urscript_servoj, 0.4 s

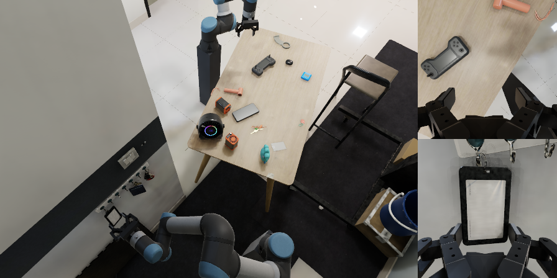R joints 31 -46 94 -207 -115 18, -753 -478 195, -62 72 -32, 78 61 -15, 63. L joints -205 -118 116 -90 -90 18, 186 496 305, 0 -3 -100, -99 12 0, 85. Camera -354 -812 1562, 10 44 -89, 97 -22 -1
servoj([0.5461, -0.8037, 1.6321, -3.6090, -1.9990, 0.3141]) # right
rq_move(65) # right
servoj([-3.5762, -2.0514, 2.0260, -1.5688, -1.5762, 0.3092]) # left
rq_move(0) # left

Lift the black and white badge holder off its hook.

servoj([0.5513, -0.8527, 1.6579, -3.5412, -1.9970, 0.3353]) # right
rq_move(185) # right
